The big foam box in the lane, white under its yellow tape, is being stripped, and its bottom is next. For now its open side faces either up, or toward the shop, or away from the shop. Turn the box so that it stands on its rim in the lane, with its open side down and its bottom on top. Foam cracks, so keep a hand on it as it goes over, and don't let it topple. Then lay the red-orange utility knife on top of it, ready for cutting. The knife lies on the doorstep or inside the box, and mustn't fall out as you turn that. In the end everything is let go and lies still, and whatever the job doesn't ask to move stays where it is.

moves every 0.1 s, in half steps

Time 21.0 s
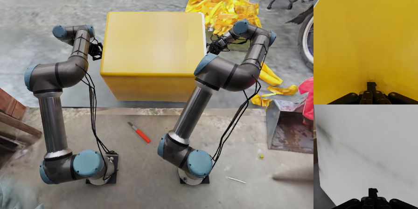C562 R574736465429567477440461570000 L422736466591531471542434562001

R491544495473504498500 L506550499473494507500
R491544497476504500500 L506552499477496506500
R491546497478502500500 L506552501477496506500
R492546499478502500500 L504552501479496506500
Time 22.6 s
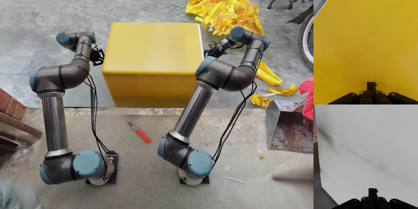C562 R577750464429562468443475578000 L418749466590530469543448574001

R538478500 L461484498
R567456499 L433462499
R595436498 L405442500
R585442498 L415448500
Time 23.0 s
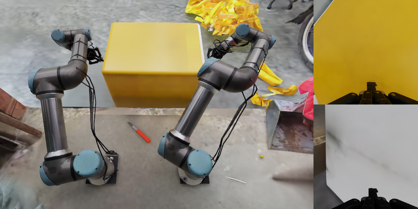C562 R584746464429562468443475578000 L411745466590530469543448574001

R564456497 L435460499
R538474498 L461478498
R518486499 L479490497
R508492499 L489498498
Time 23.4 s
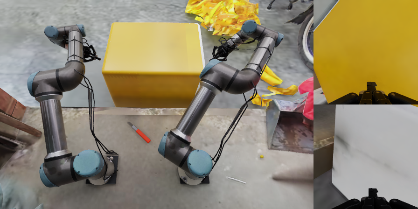C562 R590742464429562468443475578000 L405741466590530469543448574001

R504496499 L496502499
hold
hold
hold
hold
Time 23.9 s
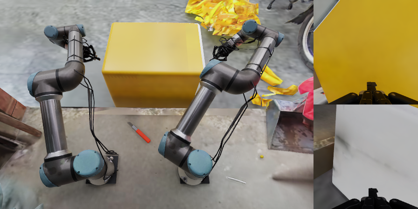C562 R591741464429562468443475578000 L405741466590530469543448574001

hold
hold
hold
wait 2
R502500487502496500540
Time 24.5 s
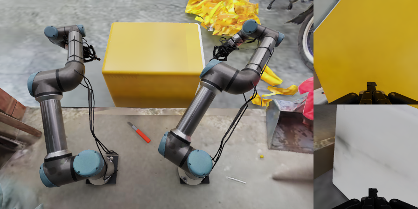C562 R591741464429562467443475578000 L405741466590530469543448574001

R504500477504494499540
R506502464506492499540
R509498458506490497540
R508498454508490497540
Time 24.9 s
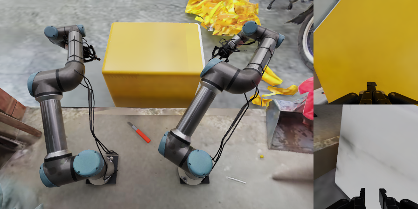C562 R591742460430563466440474576034 L405741466590530469543448574001

R510498452508490497540
R510498452508490497529
R510498452508490497529
R508498462506492499517
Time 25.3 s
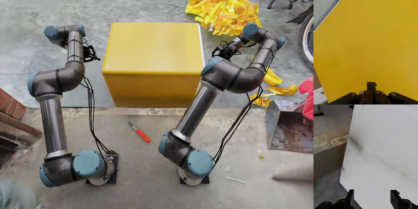C562 R592742455432565465437473572067 L405741466590530469543448574001

R508498462506492499500
R505498461506492499500
R507498456506492497500
R506498452506490497500
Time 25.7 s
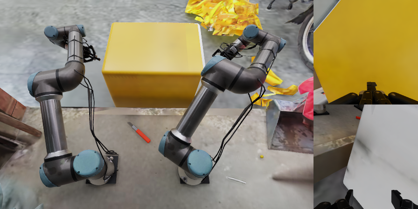C562 R593742450434566464434472570069 L405741466590530469543448574001

R506498450506490497500
R506500450508490497500
R506500450508490497500
R506500450508490497500
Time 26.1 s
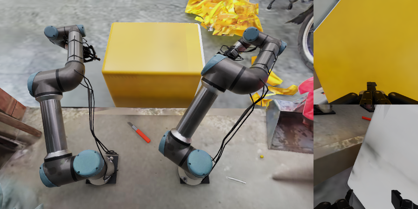C562 R594743444436567463431471566069 L405741466590530469543448574001

R505498461506492499500
R503498461506492499500
R503498461506492499500
R503498457506490497500
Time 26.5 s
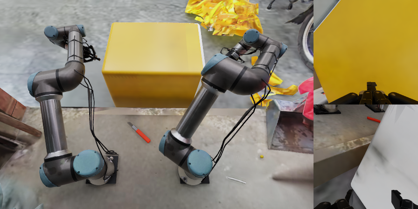C562 R594743439438569462428469563069 L405741466590530469543448574001

R502500453508490497500
R502500451508490497500
R502500451508490497500
R501500449508490497500
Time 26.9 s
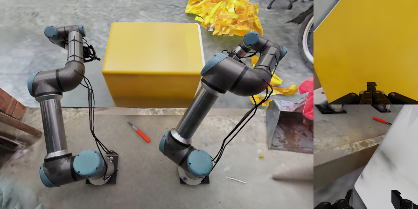C562 R595743433440570462425469559069 L405741466590530469543448574001

R501500449508490497500
R502498461506492499500
R500498462506492499500
R499500460506492499500
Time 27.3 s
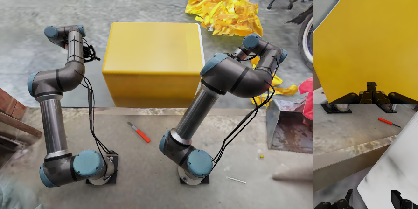C562 R595743428442572461423468555069 L405741466590530469543448574001

R497500456506490497500
R496500454506490497500
R496500452506490497500
R496500450508490497500
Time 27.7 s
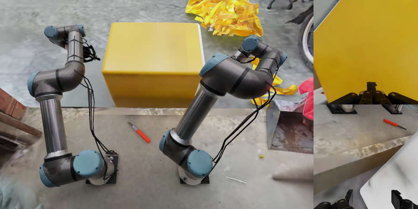C562 R594744423444573460421467551069 L405741466590530469543448574001

R498500450508490497500
R498500450508490497500
R497500460506492499500
R495500460506492499500
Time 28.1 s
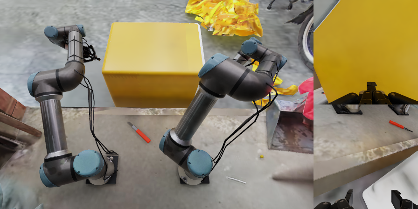C562 R594744417447575460418467547069 L405741466590530469543448574001

R493500461506492499500
R491500457506490497500
R490500455506490497500
R490500453508490497500
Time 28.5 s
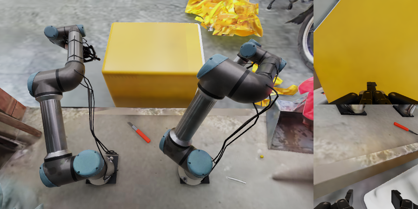C562 R593744412449576460416466543069 L405741466590530469543448574001

R490500451508490497500
R490500451508490497500
R490500451508490499500
R492500463506492499500
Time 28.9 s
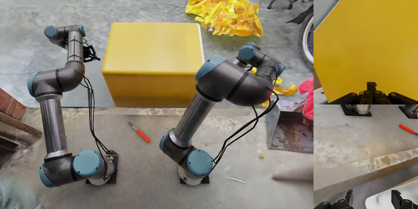C562 R592745407451577460414466538069 L405741466590530469543448574001

R490500463506492499500
R487502462506492497500
R485502460506490497500
R482502456506490497500
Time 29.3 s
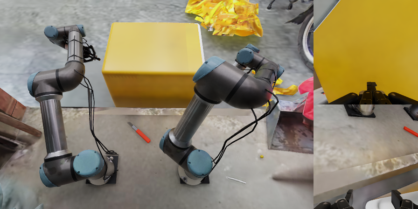C562 R591745402453579460413465535069 L405741466590530469543448574001

R482502454508490497500
R482500454508490497500
R482500452508490499500
R482502452508490499500
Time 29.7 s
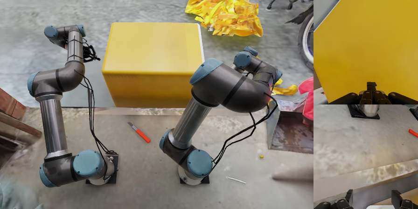C562 R588745397455580460411465530069 L405741466590530469543448574001

R486500464506492499500
R482502465506492497500
R480502465506492497500
R478502463506490497500
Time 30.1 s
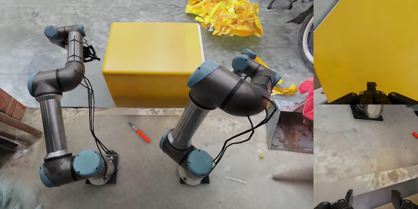C562 R586746392457581461410465526069 L405741466590530469543448574001

R475502462506490497500
R473502460506490497500
R471502460508490497500
R471502458508490499500
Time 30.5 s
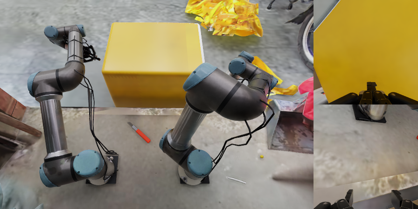C562 R583746387460583461409466521069 L405741466590530469543448574001

R471502458508490499500
R476500468506492499500
R477500469506492497500
R475500470506490497500
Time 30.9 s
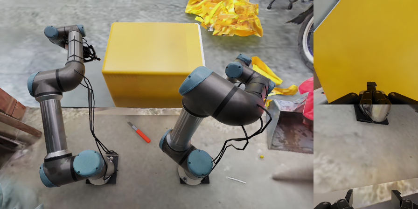C562 R580746383462584462408466517069 L405741466590530469543448574001

R470502469506490497500
R466502467506490497500
R466502465508490497500
R464502466508490499500
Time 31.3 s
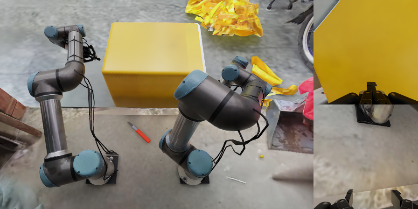C562 R577746379464585462407466512069 L405741466590530469543448574001

R464502466508488499500
R464502466508488499500
R471502472506492497500
R469502475506492497500
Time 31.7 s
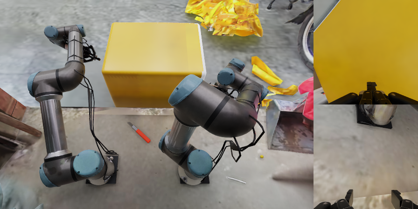C562 R573747375466587463406467507069 L405741466590530469543448574001

R467502475506492497500
R465502473506490497500
R461502472506490497500
R461502472506490499500
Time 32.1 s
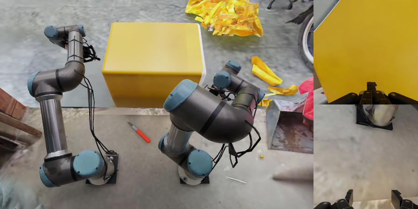C562 R569747372469588464405467503069 L405741466590530469543448574001

R459502473508490499500
R459502473508488499500
R457502473508488497500
R466502477506492497500
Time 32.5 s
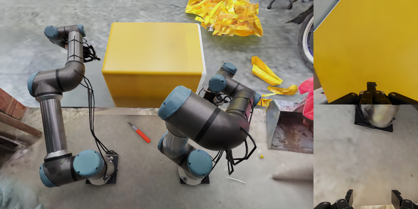C562 R564747369471589465405468498069 L405741466590530469543448574001

R466502479506492497500
R464502480506492499500
R462502480506490499500
R458502479506490499500
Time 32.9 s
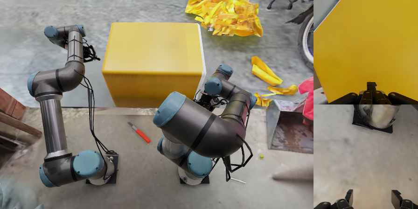C562 R560747367473590466405469494069 L405741466590530469543448574001

R456502479508490499500
R454502479508490497500
R454502479508490497500
R454502477508488497500
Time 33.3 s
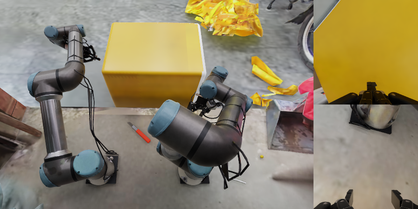C562 R555748364475591467405470489069 L405741466590530469543448574001

R462502482506492499500
R463502484506492499500
R461502486506492499500
R459502485506490499500
